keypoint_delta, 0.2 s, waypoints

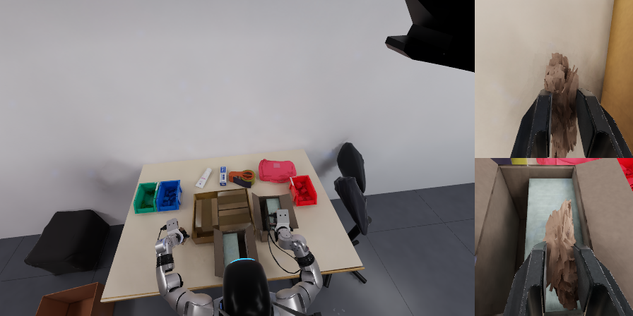R 172 868 444, -1 53 85, 100 -1 2, 19. L -300 974 423, 2 81 59, 94 -22 27, 19. Camera 1015, -2 71 70, 100 2 0

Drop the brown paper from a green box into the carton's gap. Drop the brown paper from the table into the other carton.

R500497500508500500490501500 L500489500493501498510497503
